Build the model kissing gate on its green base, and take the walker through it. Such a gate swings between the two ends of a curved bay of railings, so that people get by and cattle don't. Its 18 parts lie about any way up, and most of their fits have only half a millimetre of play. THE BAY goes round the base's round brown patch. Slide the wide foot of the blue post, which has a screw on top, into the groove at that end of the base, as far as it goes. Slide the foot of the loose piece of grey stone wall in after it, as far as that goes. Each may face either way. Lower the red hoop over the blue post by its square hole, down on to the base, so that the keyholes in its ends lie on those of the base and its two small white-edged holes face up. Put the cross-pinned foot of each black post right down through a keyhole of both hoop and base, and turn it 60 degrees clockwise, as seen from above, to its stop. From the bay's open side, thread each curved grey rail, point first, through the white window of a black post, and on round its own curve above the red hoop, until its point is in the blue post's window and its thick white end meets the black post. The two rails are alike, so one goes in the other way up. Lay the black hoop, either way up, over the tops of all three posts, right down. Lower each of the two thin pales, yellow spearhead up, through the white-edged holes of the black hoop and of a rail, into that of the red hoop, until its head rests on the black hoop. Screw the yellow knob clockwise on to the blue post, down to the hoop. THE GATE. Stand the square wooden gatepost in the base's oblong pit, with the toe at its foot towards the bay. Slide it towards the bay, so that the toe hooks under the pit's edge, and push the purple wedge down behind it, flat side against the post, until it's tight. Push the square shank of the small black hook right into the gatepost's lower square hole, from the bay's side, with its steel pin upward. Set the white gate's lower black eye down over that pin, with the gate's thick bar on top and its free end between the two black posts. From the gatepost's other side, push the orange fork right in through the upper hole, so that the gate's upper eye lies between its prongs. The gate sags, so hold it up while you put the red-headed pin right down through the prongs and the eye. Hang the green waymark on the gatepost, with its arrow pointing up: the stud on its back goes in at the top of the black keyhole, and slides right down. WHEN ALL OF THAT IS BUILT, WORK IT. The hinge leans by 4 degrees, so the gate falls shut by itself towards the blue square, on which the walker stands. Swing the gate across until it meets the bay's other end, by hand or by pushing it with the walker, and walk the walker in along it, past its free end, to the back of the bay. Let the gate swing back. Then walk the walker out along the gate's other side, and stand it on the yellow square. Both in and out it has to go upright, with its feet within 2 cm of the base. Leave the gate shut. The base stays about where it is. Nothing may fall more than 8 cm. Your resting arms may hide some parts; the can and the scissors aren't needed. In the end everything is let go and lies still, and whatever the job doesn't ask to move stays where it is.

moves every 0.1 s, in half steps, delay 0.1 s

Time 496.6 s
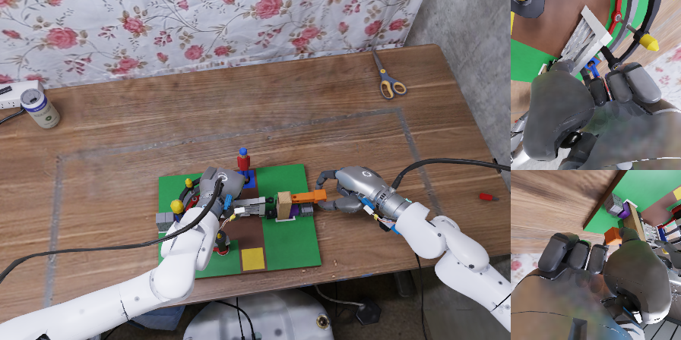C563 R540727349452588501504503400024e629673240 L488729344499600499490501599011e406669255

R486500498
R485502495
R485502495
R488500496
